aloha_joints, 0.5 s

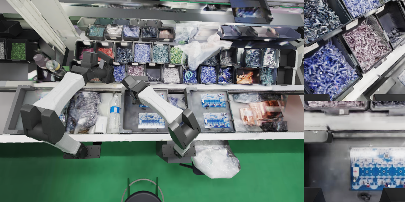R joints 42 106 82 -54 11 41, 272 -44 180, 28 -1 -96, 0 -100 1, 24. L joints -14 105 81 -31 23 13, 408 119 215, 42 -51 -75, -61 -77 18, 13. Camera 36 -67 956, 31 -6 -95, -1 -100 6
[-0.244, 1.826, 1.408, -0.541, 0.401, 0.232, 0.18, 0.724, 1.852, 1.433, -0.945, 0.193, 0.710, 0.33]

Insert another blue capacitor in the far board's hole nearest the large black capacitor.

[-0.279, 1.912, 1.468, -0.498, 0.227, 0.082, 0.18, 0.724, 1.852, 1.433, -0.945, 0.193, 0.710, 0.32]
